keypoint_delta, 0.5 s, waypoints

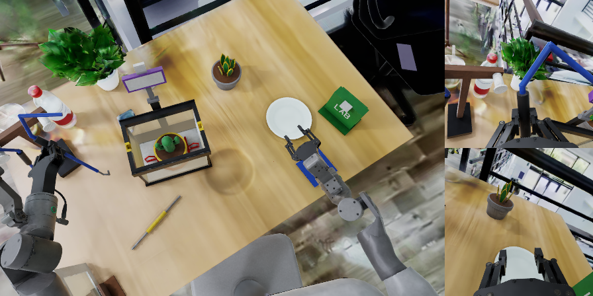R 208 880 331, -49 13 86, 74 -46 49, 40. L -391 698 232, -22 35 91, 82 -45 36, 16. Camera 1025, 0 95 31, 100 0 0

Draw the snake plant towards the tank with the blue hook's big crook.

R473510484504488506497488498 L547484519531523491556511507
